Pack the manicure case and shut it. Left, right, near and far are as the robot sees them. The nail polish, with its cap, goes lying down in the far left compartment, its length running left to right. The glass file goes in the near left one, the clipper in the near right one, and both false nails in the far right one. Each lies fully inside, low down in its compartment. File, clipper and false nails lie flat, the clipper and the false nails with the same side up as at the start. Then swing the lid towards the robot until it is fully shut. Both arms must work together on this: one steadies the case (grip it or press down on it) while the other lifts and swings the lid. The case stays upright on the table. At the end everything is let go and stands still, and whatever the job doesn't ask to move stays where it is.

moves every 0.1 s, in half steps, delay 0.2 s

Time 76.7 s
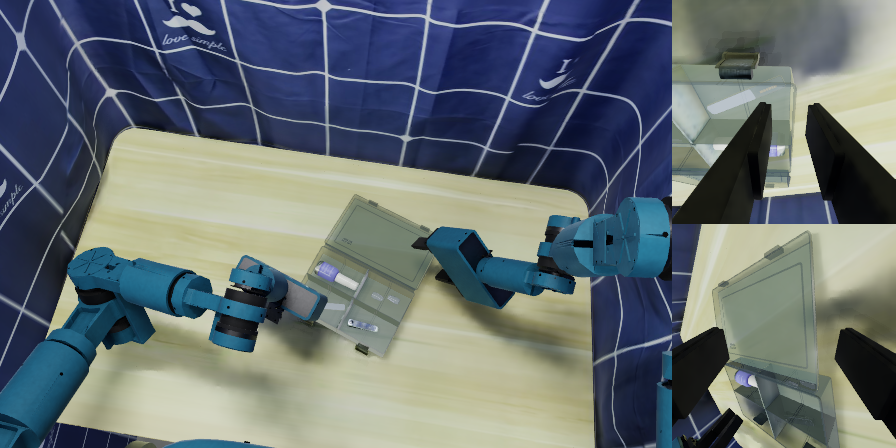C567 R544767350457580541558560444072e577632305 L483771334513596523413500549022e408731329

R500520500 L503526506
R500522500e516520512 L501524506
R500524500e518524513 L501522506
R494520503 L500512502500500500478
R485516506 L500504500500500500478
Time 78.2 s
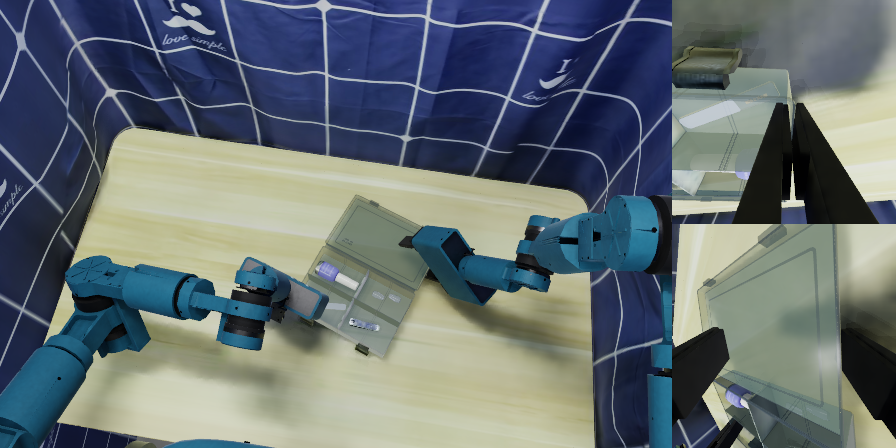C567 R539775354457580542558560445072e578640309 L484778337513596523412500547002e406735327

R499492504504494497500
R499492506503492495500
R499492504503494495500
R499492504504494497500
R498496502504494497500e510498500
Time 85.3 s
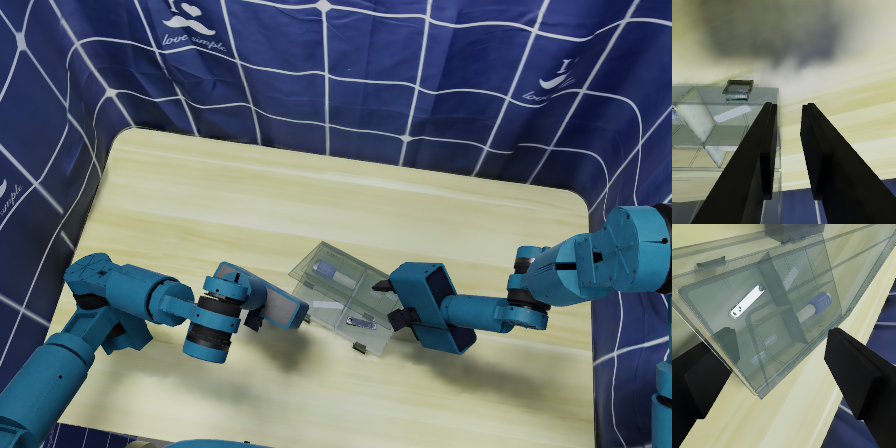C567 R523759327447580530456444570058e570624300 L475765329513596523413500549015e406734328

R493512491508488497500 L477498498
R492512489508488497500 L478496501
R494514487507486495500e491512506 L488498502
R495518483511484492500e493514507
R497518480511482494500 Le508514489
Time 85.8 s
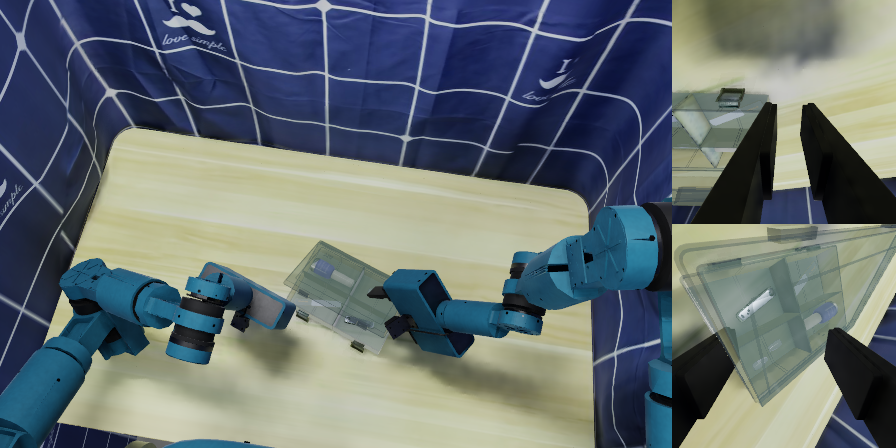C567 R521762325447579529448442562058e569626301 L471764329513596523413500549015e404736326

R499520480511482494500 Le510516486
R510514484507490495500
R518506485e534504509
R520494489e554496510
R519486491
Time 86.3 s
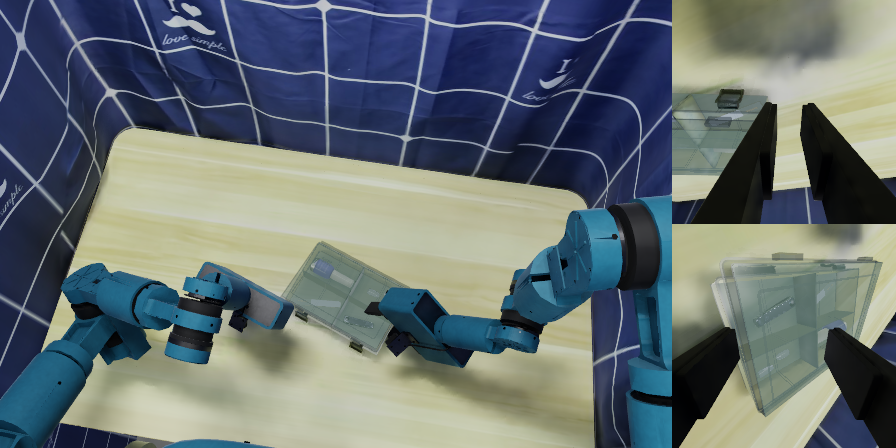C567 R522766321447580529437440549058e565629302 L470764329513597523413500549015e404738325

R515488494 Le508514487
R510486498 Le510514486
R504482499
R502482500e525484492
R500484500e525486494
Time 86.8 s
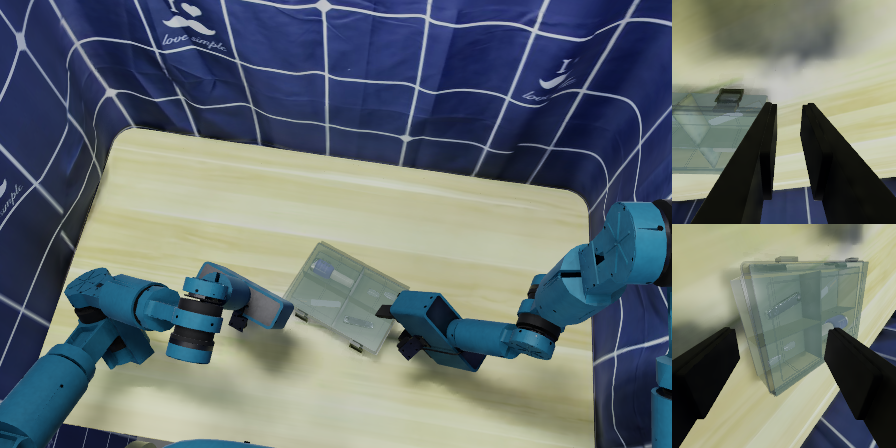C567 R526763319448580530437440550058e573627302 L470764329513596523413500549015e405740324

R500484500
R502486500
R502488500 Le508510489
R500490500 Le508512489
R500490500
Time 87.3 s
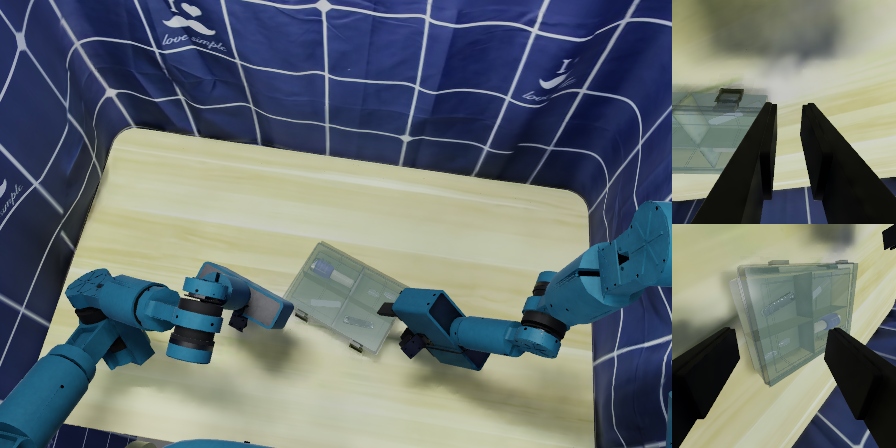C567 R526759319448580530437440550058e577623300 L470764330513596523413500549015e406740323

R500490500
R500492500
R502494500
R502494500
R500494500
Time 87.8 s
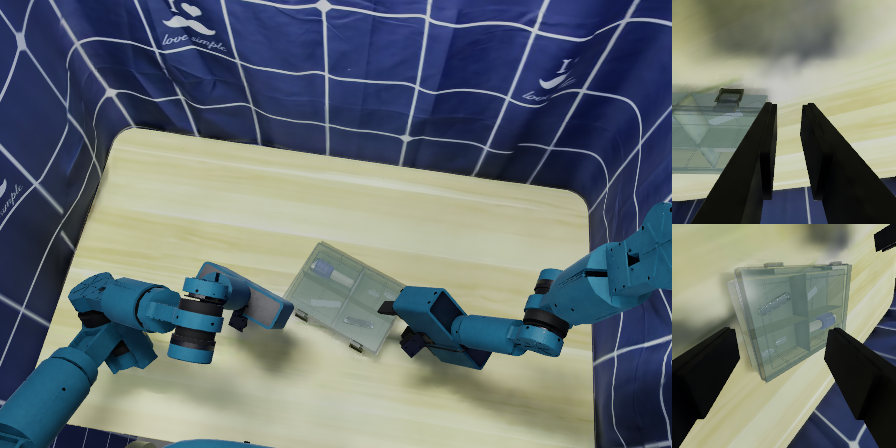C567 R526757319448580530438440550058e578621299 L470764329513596523413500549015e406741322

R500494500
R500494500 Le507510491
R500496502 Le509510491
R500496500
R502496500
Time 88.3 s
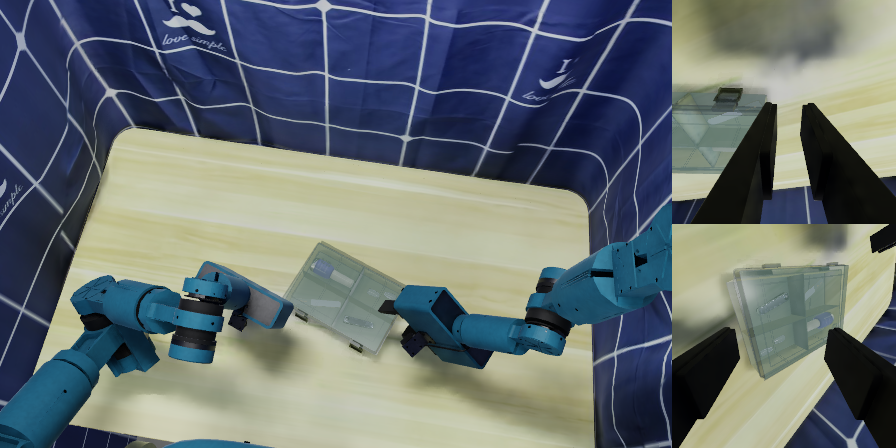C567 R526755318448580530438440550058e579620298 L470764330513596523413500549015e407742321

R502494500
R500494500
R500496500
R500496500
R500496500
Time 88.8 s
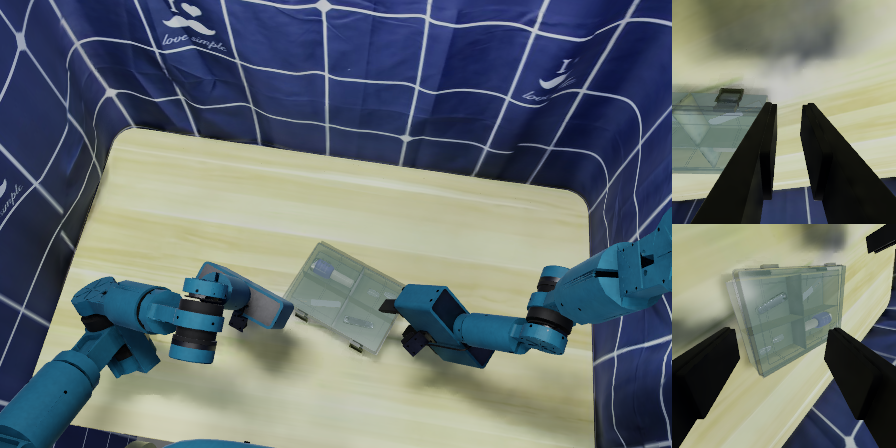C567 R526754319448580530438440550058e580619297 L470764329513596523413500549015e407742321

hold
hold
hold
hold
hold
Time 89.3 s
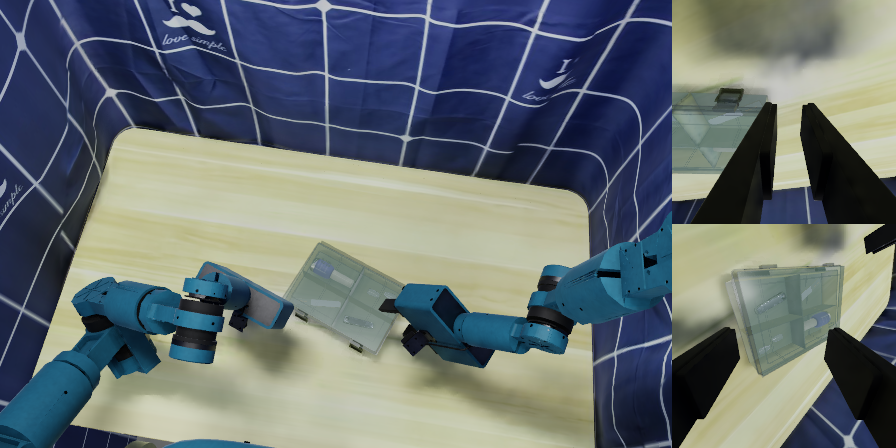C567 R526753319448580530438440550058e580618297 L470764329513596523413500549015e407742321

hold
hold
hold
hold
hold
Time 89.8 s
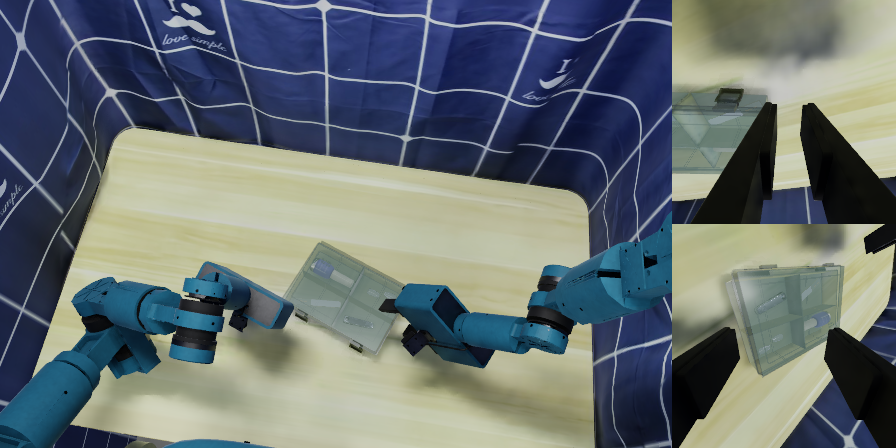C567 R526753319448580530438440550058e580618297 L470764329513596523413500549015e407742321

hold
hold
hold
hold
hold
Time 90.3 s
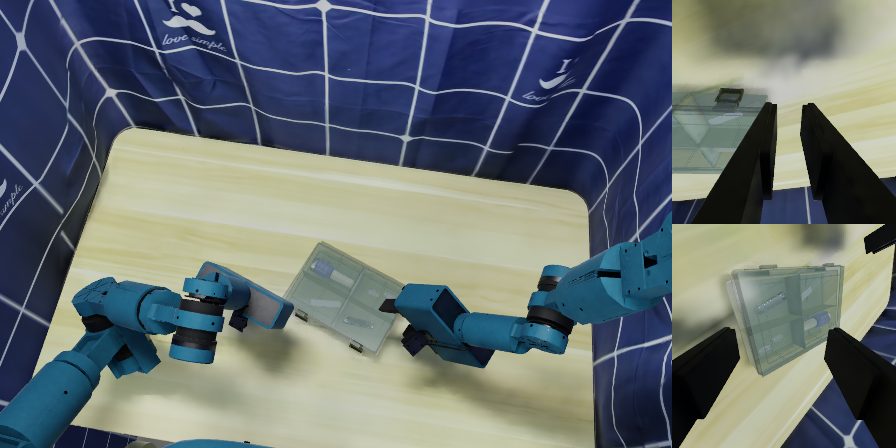C567 R526753319448580530438440550058e580618297 L470764329513596523413500549015e407742321

done
